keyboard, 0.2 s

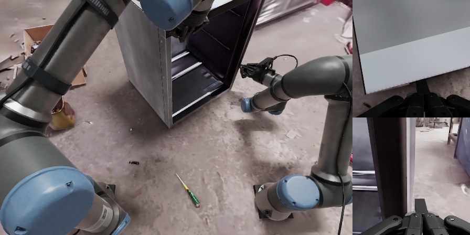R 353 764 811, -62 24 75, 77 -1 64, 0. L 21 386 530, -17 90 40, 92 0 39, 1. Camera 938, 1 85 53, 100 -1 0

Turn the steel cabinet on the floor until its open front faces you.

R> a3 s2 x1 L> a3 r1 w2 x1
